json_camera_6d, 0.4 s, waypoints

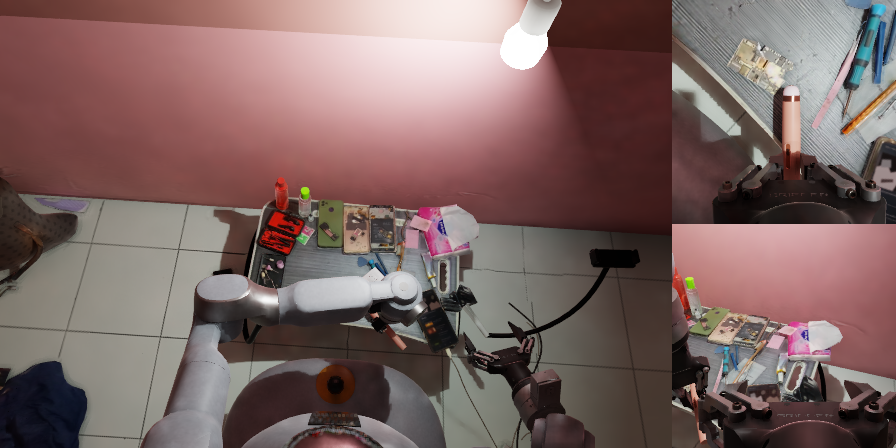R 331 229 1082, -20 -50 85, 97 -21 10, 102. L 126 263 1277, -1 39 92, 77 -59 26, 17. Camera 1309, 1 -40 -92
{"right": {"position": [0.331, 0.229, 1.082], "rotation": [-0.130, -0.842, -0.524, 0.971, -0.214, 0.103], "gripper": 0.102}, "left": {"position": [0.126, 0.263, 1.277], "rotation": [-0.640, -0.708, 0.299, 0.768, -0.586, 0.257], "gripper": 0.017}}

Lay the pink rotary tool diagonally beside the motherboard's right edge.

{"right": {"position": [0.331, 0.229, 1.082], "rotation": [-0.130, -0.842, -0.524, 0.971, -0.214, 0.103], "gripper": 0.102}, "left": {"position": [0.134, 0.268, 1.282], "rotation": [-0.657, -0.694, 0.292, 0.753, -0.602, 0.265], "gripper": 0.000}}
